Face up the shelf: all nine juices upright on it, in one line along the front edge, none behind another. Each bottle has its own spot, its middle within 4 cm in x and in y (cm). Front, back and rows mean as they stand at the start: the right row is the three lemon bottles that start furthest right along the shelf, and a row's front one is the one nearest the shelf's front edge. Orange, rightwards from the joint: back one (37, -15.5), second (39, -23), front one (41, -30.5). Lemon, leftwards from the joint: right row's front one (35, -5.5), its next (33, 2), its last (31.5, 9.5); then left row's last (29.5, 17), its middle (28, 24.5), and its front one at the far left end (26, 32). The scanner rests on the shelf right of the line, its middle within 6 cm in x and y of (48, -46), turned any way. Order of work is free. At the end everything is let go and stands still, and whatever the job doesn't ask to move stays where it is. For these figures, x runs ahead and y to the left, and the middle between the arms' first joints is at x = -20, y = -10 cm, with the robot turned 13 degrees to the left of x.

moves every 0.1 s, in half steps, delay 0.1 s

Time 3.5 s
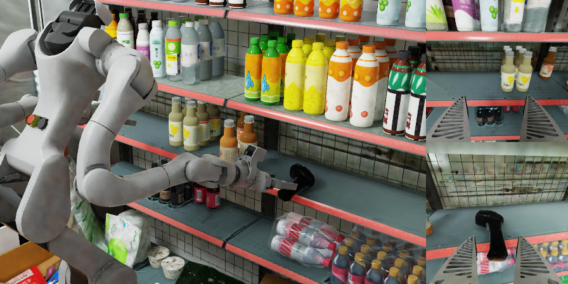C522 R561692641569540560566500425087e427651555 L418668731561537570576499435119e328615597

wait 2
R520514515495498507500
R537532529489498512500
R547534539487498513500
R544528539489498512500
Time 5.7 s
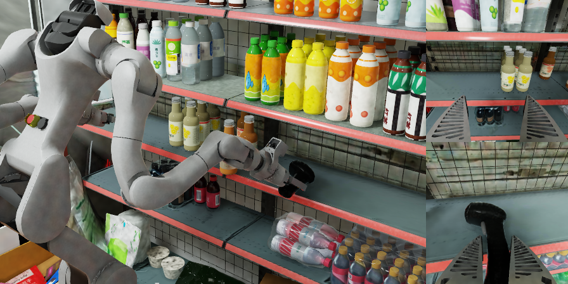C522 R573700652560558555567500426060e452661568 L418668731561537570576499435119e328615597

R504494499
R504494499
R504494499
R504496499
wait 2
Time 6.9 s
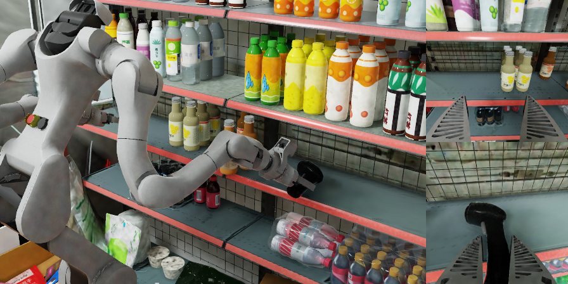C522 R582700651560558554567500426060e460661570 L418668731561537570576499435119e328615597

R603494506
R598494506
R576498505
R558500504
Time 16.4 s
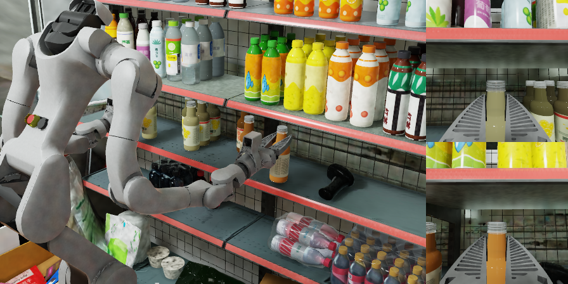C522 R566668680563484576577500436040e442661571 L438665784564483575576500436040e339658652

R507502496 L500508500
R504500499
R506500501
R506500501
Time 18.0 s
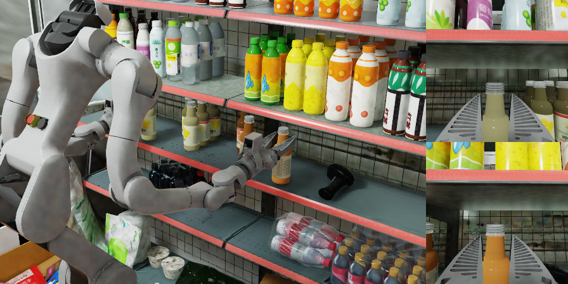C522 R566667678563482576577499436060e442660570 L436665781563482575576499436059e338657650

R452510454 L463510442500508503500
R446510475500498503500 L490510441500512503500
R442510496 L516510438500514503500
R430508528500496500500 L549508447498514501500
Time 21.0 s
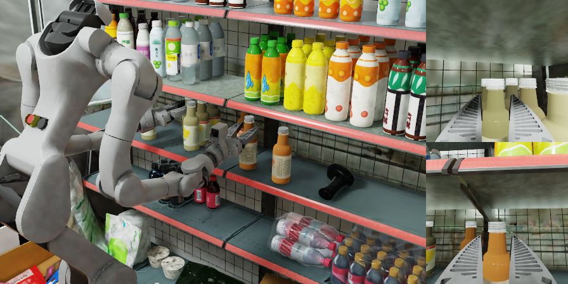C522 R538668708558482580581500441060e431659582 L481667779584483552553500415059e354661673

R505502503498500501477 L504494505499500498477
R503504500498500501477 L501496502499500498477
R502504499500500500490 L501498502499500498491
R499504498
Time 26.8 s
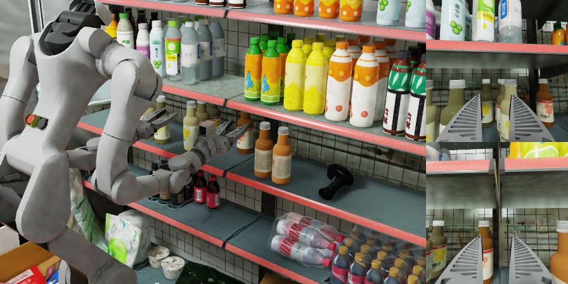C522 R528669716558483579581500441060e428658585 L462666746570482569570500429060e343656634

R503496586500496500500 L545504482
R499496568e536510535 L535508487
R495500538e526506513 L519508492
R499502511 L506508498e496502508
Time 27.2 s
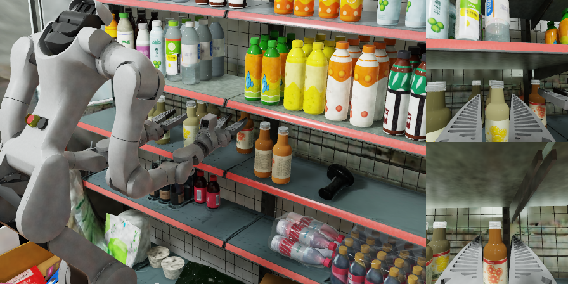C522 R528668732557482581582500443060e434660595 L471665742571482568570501428060e346657636

R497504503 L502508499e492500509
R497504503 L502508499
R497504503 L500508500
R497504503 L500508500
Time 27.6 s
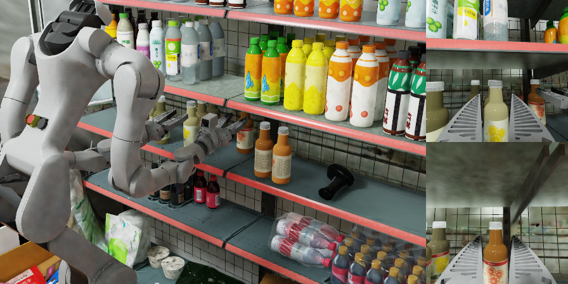C522 R528668732556482581582500443060e435660595 L471666742571482568570501428060e346657637

R497504503 L500506500
L500504500
hold
hold
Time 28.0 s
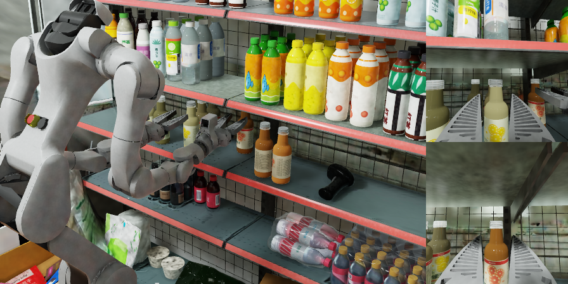C522 R528669733557483581582500443060e436660596 L471666742571482569570500428060e347658638

hold
R514500520 L518500519
R527500540 L536500535
R536496548 L544496544
R538494544 L541496541
R533494535e540502530 L533496535e520512543
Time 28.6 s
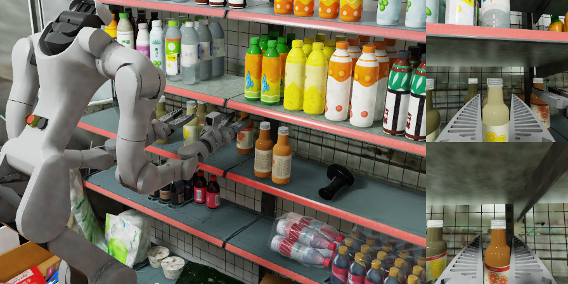C522 R532669740556483581582500443060e440661602 L478667748571483568569500428060e351660643

R527496527e536502522 L524496529e512510540
R520496525 L522496524
R516496520 L518496519
R509494511 L512498511
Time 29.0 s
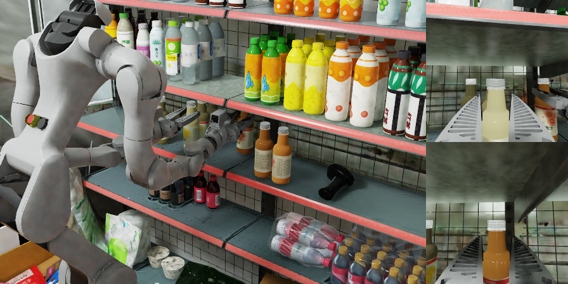C522 R537669746557483581582500443060e446661607 L483667753571483569570500428060e355662649

R504494505502500499477 L504498505500500500477
R503496500500500500477 L501498502499500498477
R502496499500500500490 L500498500499500498491
hold
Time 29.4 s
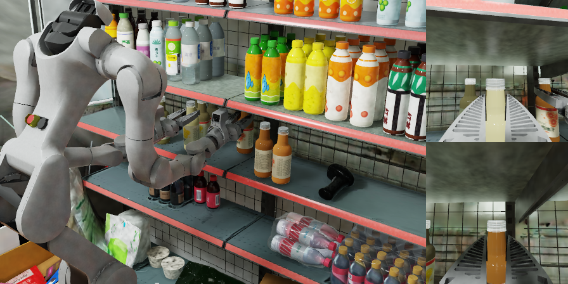C522 R538669747557484581582500443041e447660608 L484667754571483569570500428041e356662650

R500496497
R500496497
R500484497502500499507 L500482500500500500507
R500472497 L500466500
R502484499 L499470498
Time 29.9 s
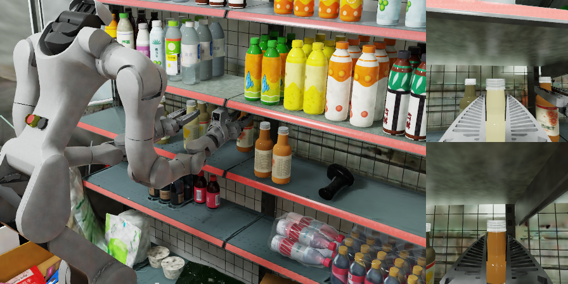C522 R538667747556483581582500443041e447661608 L484665755571484569570500428041e356662650

L500488497e492500506
L502496496e494500508
L497494500
L498492501
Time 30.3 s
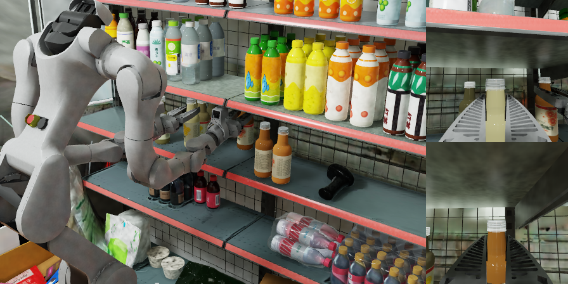C522 R538665747556482581582500443041e446661607 L484664754571484569570500428041e355662650

L498494501
L498496501
L498496501
L500496500
L500496500
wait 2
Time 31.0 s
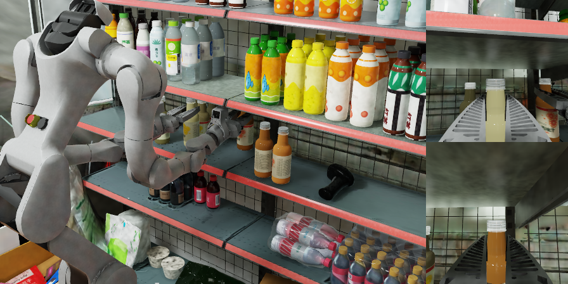C522 R538665747556483581582500443041e446661606 L484663754571483569570500428041e355662650

hold
R484500477
R466500455500504500500
R458506439
R457506432
R470506422498502501500
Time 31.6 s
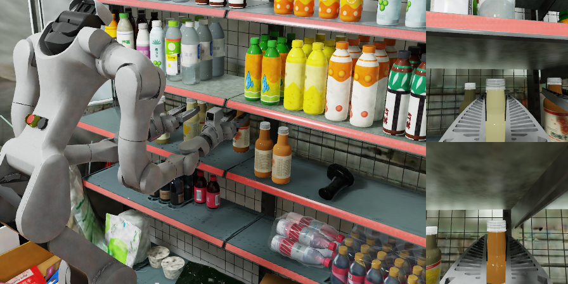C522 R533665737558482580581500441041e440661599 L484663754571483569570500428041e355662650

R477508415
R499508410498502501500
R521508405
R527504413501502502500
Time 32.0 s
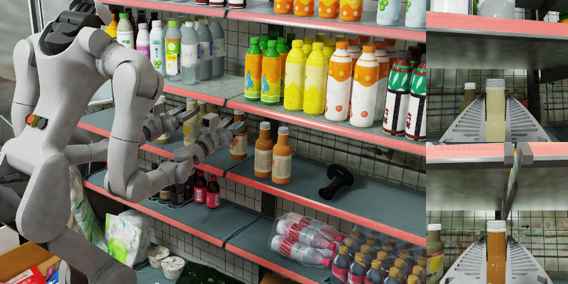C522 R531665720559483579580499440041e434660585 L484663754571483569570500428041e355662650

R526506422
R520506442500502500500
R516508459
R508510478
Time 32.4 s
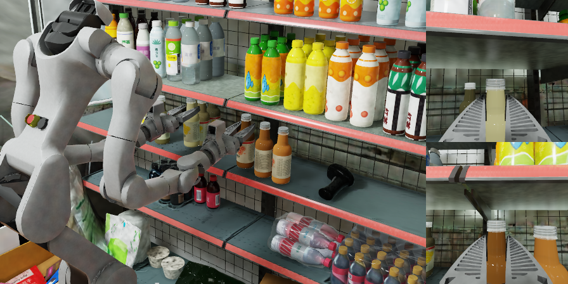C522 R536667706560484578579499439041e434660575 L484663754571483569570500428041e355662650

R502514490
R499510498
hold
hold
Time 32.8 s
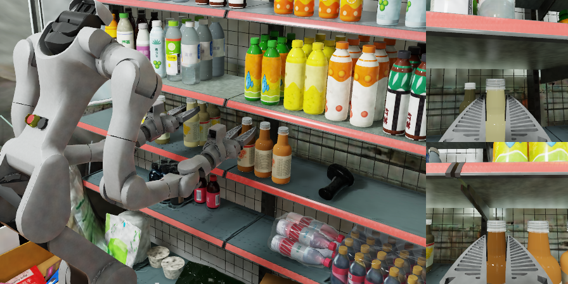C522 R537669704560484578579499439041e434659574 L484663754571483569570500428041e355662650

hold
hold
R502498499503500500521 L503500475500502500500
R500498500503500500521 L508500450
R487502484500500500513 L533500429501504502500
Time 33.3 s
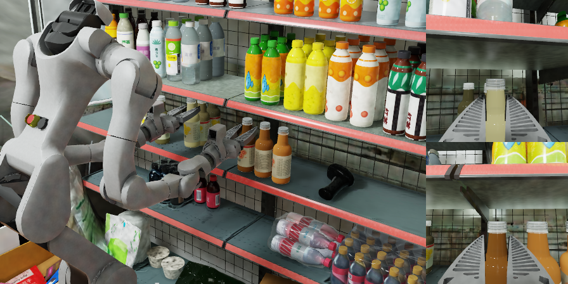C522 R537668704560483578579500439053e434659574 L485663751571483568569499428041e355662649

R475502466 L555502425500506500500
R461506446 L570502428500506500500
R457510437 L577504432501506502500
R467510424 L581498434500506500500e540506514
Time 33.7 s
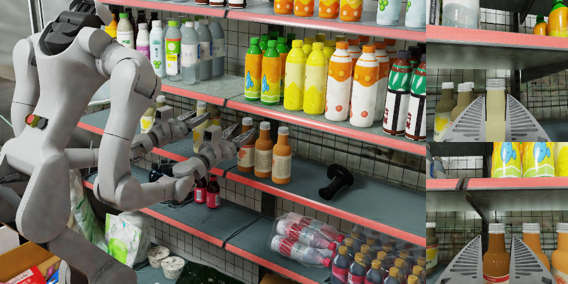C522 R532667697560482578579500439060e430657568 L497663736574483565566500425041e359662646

R479510414 L582498436500506500500e542506523
R487510408498502501500 L580506440501506502500
R491510407 L577510445501504502500
R493508413 L560506456
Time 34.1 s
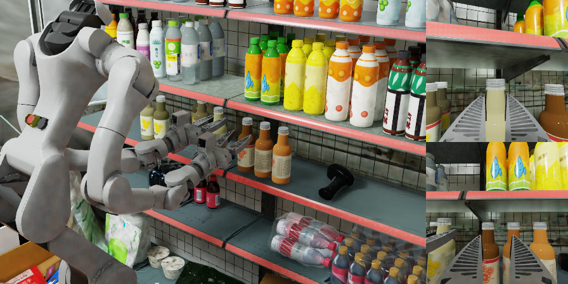C522 R529668681561482577578500438060e426651557 L513664723577483562563499422041e367663649

R493508418 L543506470500504500500e528502531
R494506435 L521510488e510504538
R495506450498502501500 L507520502
R496506473 L501516504
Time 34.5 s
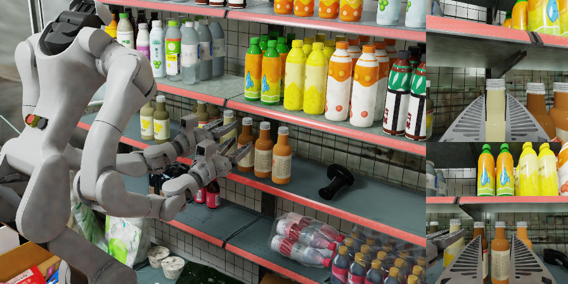C522 R528668667561482577578500438060e424646548 L520666717578483560561499421041e373663653

R497506487
R501504494
R501504494
R501504494
R501504494
R502502496
R502502496
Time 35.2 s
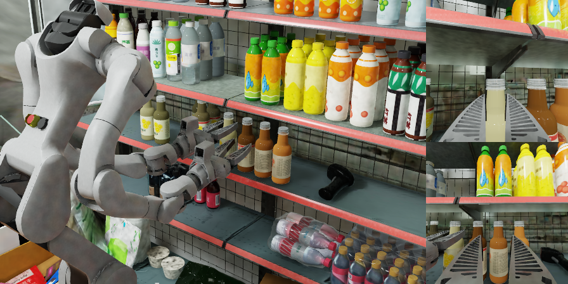C522 R528668665562483577578500437060e424645547 L520667717578483560561500421041e373663654

hold
hold
hold
L499500498500500500521
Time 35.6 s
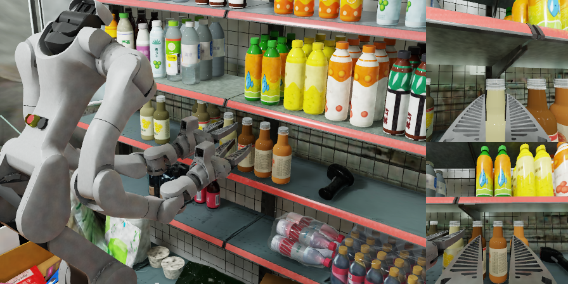C522 R528668664562483577578500437060e424645547 L520667717578483560561500421041e373663654

L499500498500500500521
L477502485501498502512
L458504470
L446510462e444498481
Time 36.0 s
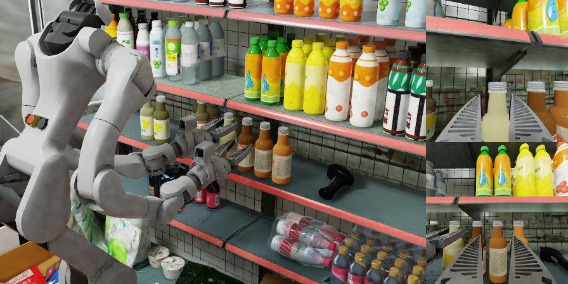C522 R528669664562483577578500437060e424645547 L518665716577482561562499421059e371663652

L439510467e441496481
L438514497498496501500
L440512521
L439508552498494501500
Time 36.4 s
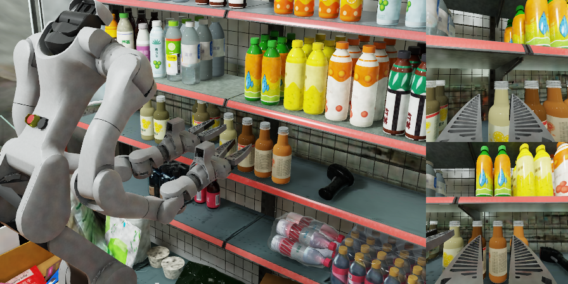C522 R528669664562483577578500437060e424645547 L506665712576482562563500422060e361663649

L439508571500494503500
L443508582
L447510587500496503500
L453510588500494503500
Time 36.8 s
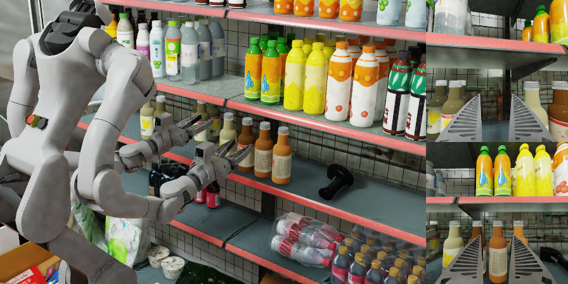C522 R528669664562483577578500437060e424645547 L494665728574482565566499425060e353662652

L458508591500494503500
L462504590500494503500
L465504587500494503500
L475504567
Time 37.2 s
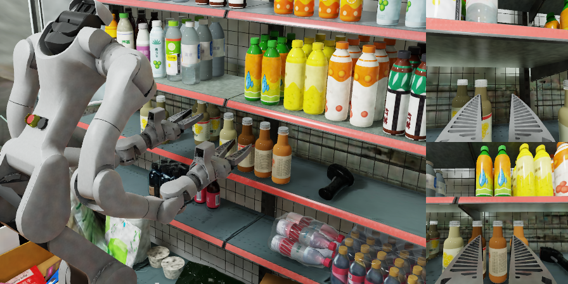C522 R528669664562483577578500437060e424645547 L485666746571482568569499428060e350662657

L479506550501498502500e500500510
L489510527e503500500
L498506507
L502504499
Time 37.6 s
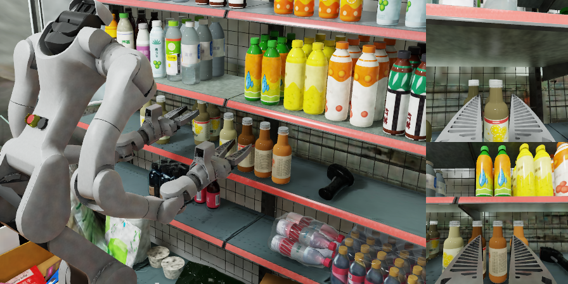C522 R528669664562483577578500437060e424645547 L482666755570482569571500429060e350662660

L500504500
L500504500
L500504500
L500504500
L500504500
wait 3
L518502519
L536502538
L544498547
L540496542
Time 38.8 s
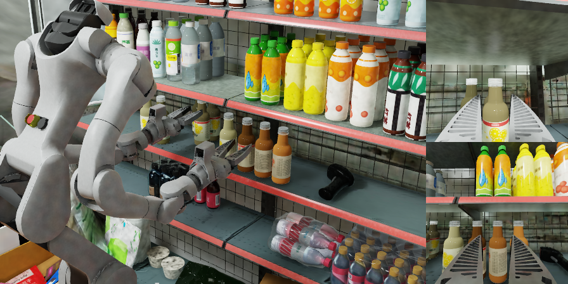C522 R528669664562483577578500437060e424645547 L486667759570483569570500429060e353662663

L533496537
L519496523
L517496517
L517500517
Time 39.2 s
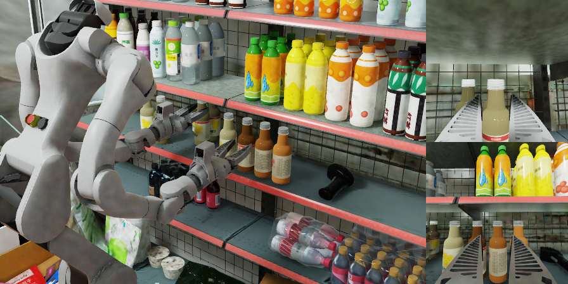C522 R528669664562483577578500437060e424645547 L491667765570482569570500429060e359663669

L517500517
L514500514
L509498508499500498477
L503498503499500498477
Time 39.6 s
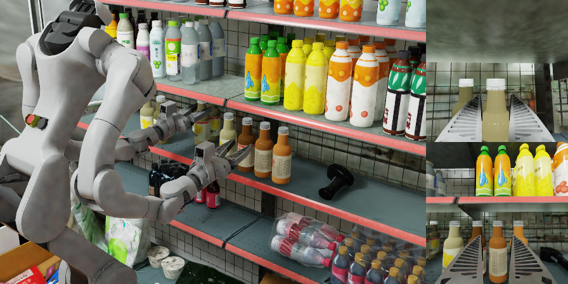C522 R528669664562483577578500437060e424645547 L494667768570483569571500429053e362663671

L501498502500500500491
hold
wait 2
L500486500500500500506
L500472500
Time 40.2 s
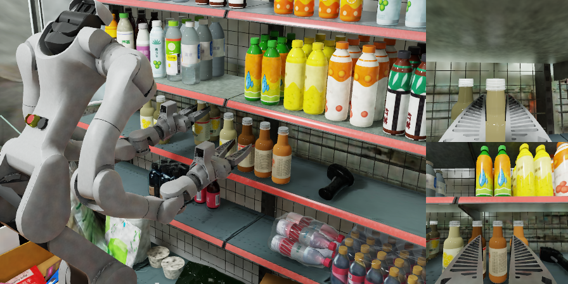C522 R528669664562483577578500437060e424645547 L495667768570483570571500429041e362663671

L499476498
L497490500
L497506500
L497506500
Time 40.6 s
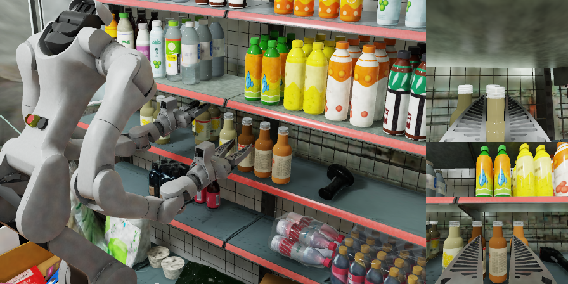C522 R528669664562483577578500437060e424645547 L495663768570482569570500429037e362663671

L497506500
L497506500
hold
hold
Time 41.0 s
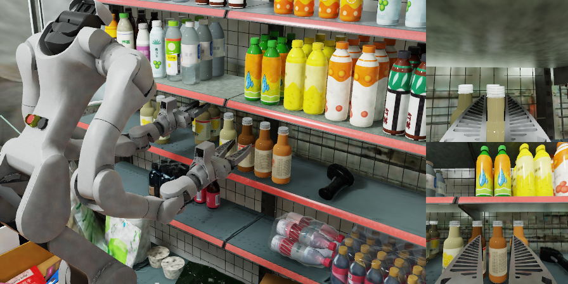C522 R528669664562483577578500437060e424645547 L494663768570482569570500429037e362663670

hold
L500502500498500501524
L500502500498500501524
L500496500502500499513
hold
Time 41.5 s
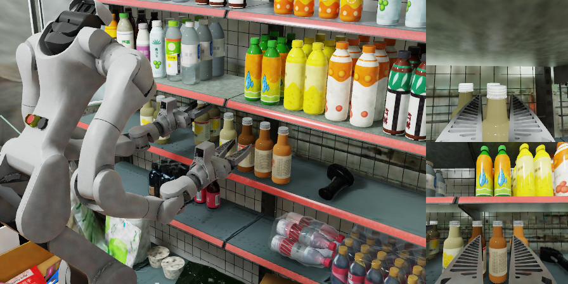C522 R528669664562483577578500437060e424645547 L494664768570483570571500429059e361663670

L500494500
L502494499
L502494499
L500506500
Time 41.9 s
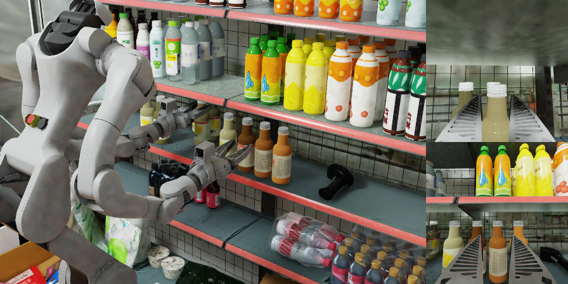C522 R528669664562483577578500437060e424645547 L494664768570483570571500429060e362663670

L500516500
L502520499
L502512499
L502506499500500500477
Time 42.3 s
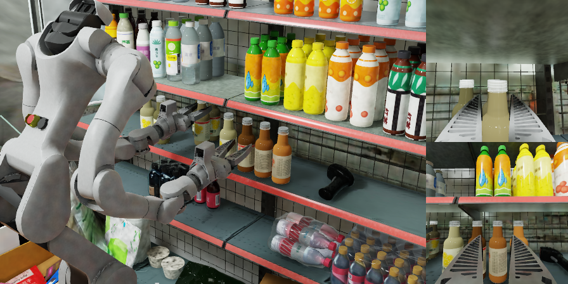C522 R528669664562483577578500437060e424645547 L494666768570483569571500429060e362663671

L503502497500500500477
L503502497500500500490
hold
hold
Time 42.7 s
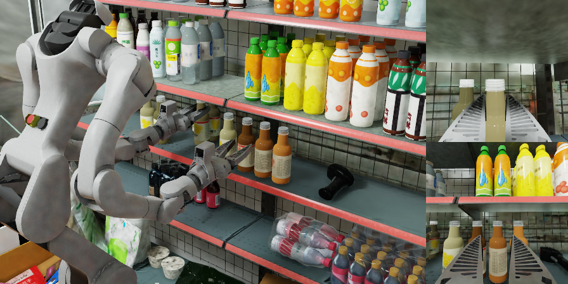C522 R528669664562483577578500437060e424645547 L494667768570482570571500429042e362663671

hold
L503488497498500501506
L502476499
L499478498
L497490500
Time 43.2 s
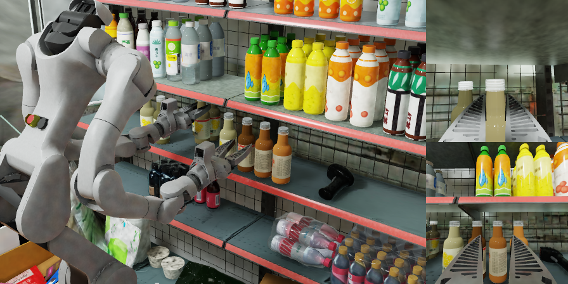C522 R528669664562483577578500437060e424645547 L495664768570483570571500429041e362663670

L497496500
L497496500
hold
hold
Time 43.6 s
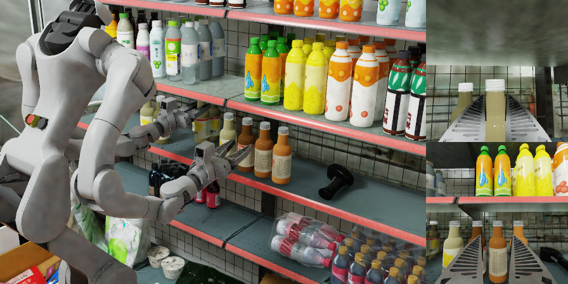C522 R528669664562483577578500437060e424645547 L494664768570483570571500429041e361663670

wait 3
L500498472
L497498443502502499500
L509502416500506500500
L515500408
L527502403499506498500
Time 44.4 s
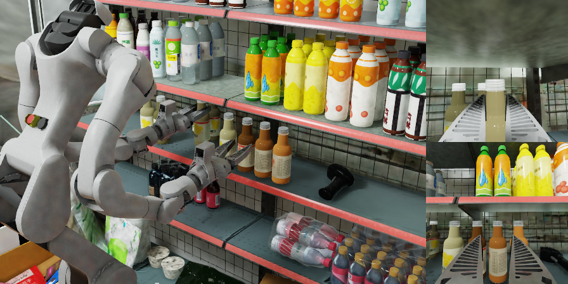C522 R528669664562483577578500437060e424645547 L495663756571483568569501428041e359663664

L532504407499506498500
L535500413500506500500
L533502417499506498500
L525504439
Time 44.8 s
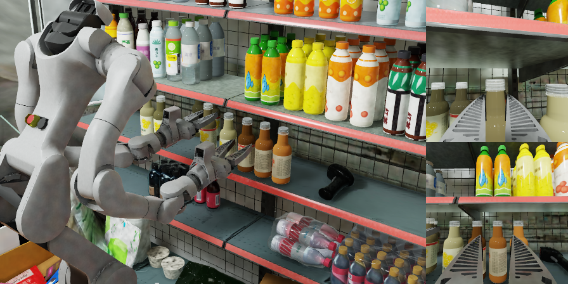C522 R528669664562483577578500437060e424645547 L502664737575483564565500424041e360663658

L519506456500502500500
L508510478
L502514490e506500492
L500510497
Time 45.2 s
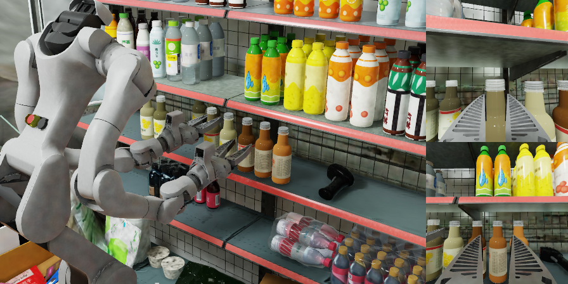C522 R528669664562483577578500437060e424645547 L505666730576483563564501423041e361663655

hold
hold
hold
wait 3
L502500499500500500520
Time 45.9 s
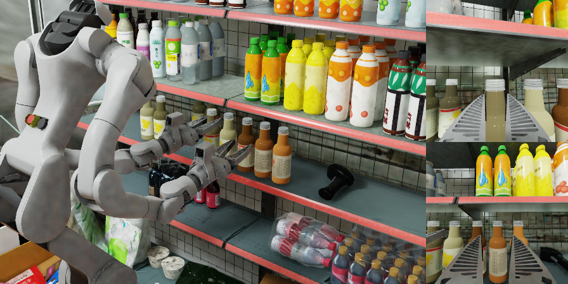C522 R528669664562483577578500437060e424645547 L505667730575483563564500424041e362663654

L499500498500500500520
L480502482500500500512
L461502465
L450504461498498501500
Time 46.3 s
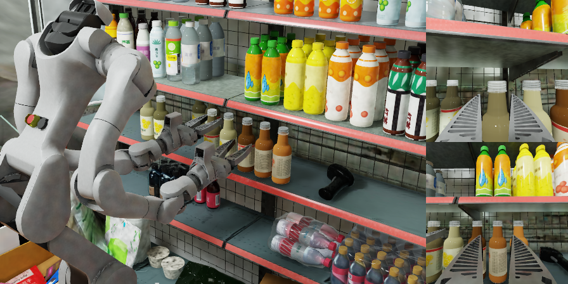C522 R528669664562483577578500437060e424645547 L503666727575482563564500423059e360663653

L445506465
L441506491498494501500
L439508516500492500500
L445506550500492500500
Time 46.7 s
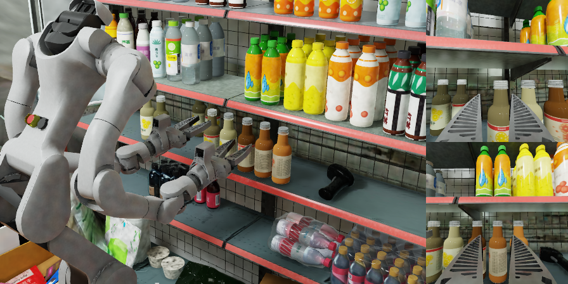C522 R528669664562483577578500437060e424645547 L492666723574482565566500425060e351661648

L453504572498492501500
L478502590498492501500
L500506601498492501500
L522504606500492500500
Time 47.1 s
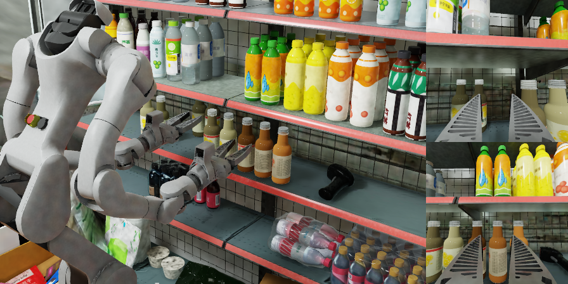C522 R528669664562483577578500437060e424645547 L485666738570482570571500429060e350661651

L532502606500494500500e558514549
L537498602499494498500e560510549
L536498597497494500500
L528500578498496501500
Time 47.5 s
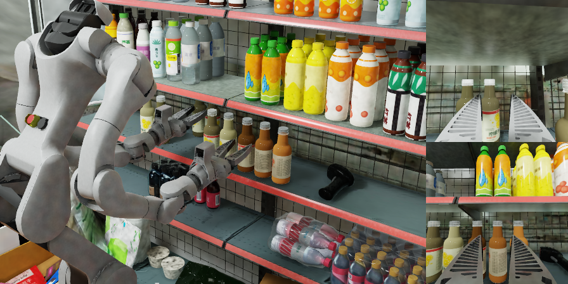C522 R528669664562483577578500437060e424645547 L490667758566482573574500432060e359663661

L519500562500496500500
L511502535
L504498515
L499500506
